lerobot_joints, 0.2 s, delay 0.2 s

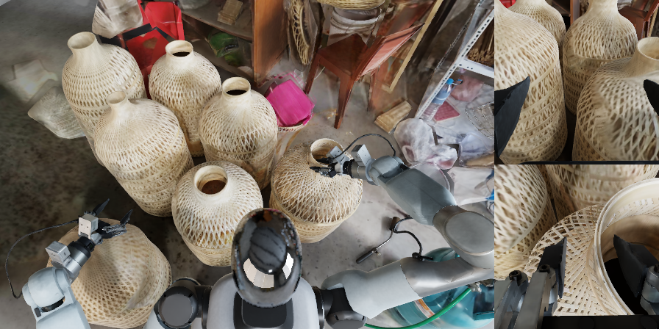R joints -73 -47 25 109 107 -1 -33, 511 -221 636, 49 59 -64, 77 -64 0, 41. L joints 121 -55 -122 -120 -67 35 55, 296 461 725, 90 -34 -26, -35 -94 0, 92. Camera -103 31 1614, 53 1 -85, 1 -100 -1
{"right_j1.pos": -73.4, "right_j2.pos": -46.6, "right_j3.pos": 25.1, "right_j4.pos": 108.7, "right_j5.pos": 106.6, "right_j6.pos": -0.7, "right_j7.pos": -32.8, "right_grip.pos": 45, "left_j1.pos": 121.4, "left_j2.pos": -55.2, "left_j3.pos": -122.3, "left_j4.pos": -120.1, "left_j5.pos": -67.1, "left_j6.pos": 34.9, "left_j7.pos": 54.6, "left_grip.pos": 100}

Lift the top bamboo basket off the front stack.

{"right_j1.pos": -73.2, "right_j2.pos": -46.5, "right_j3.pos": 25.1, "right_j4.pos": 109.0, "right_j5.pos": 106.9, "right_j6.pos": -0.8, "right_j7.pos": -32.3, "right_grip.pos": 0, "left_j1.pos": 121.4, "left_j2.pos": -55.2, "left_j3.pos": -122.3, "left_j4.pos": -120.1, "left_j5.pos": -67.1, "left_j6.pos": 34.9, "left_j7.pos": 54.6, "left_grip.pos": 100}
